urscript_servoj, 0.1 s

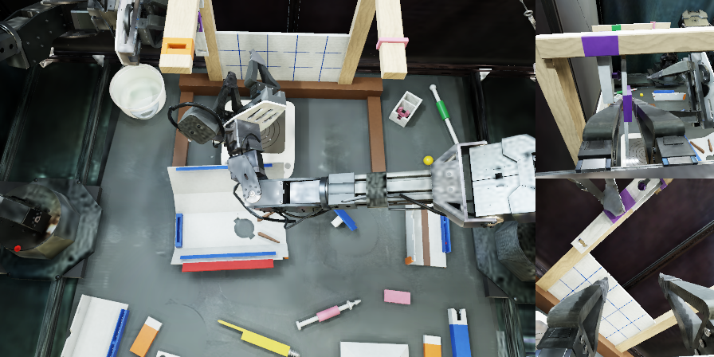R joints -3 38 -18 -98 80 60, 228 83 262, 98 20 8, 6 -61 79, 60. L joints 72 -7 35 -100 73 121, 284 164 299, 2 -100 -1, -100 -2 0, 10. Camera -183 23 836, 36 2 -93, 5 -100 0
servoj([-0.0467, 0.6569, -0.3064, -1.7085, 1.3945, 1.0409]) # right
rq_move(0) # right
servoj([1.2580, -0.1173, 0.6162, -1.7426, 1.2668, 2.1042]) # left
rq_move(214) # left

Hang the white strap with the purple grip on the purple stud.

servoj([1.2623, -0.1127, 0.6086, -1.7403, 1.2669, 2.1000]) # left
rq_move(255) # left
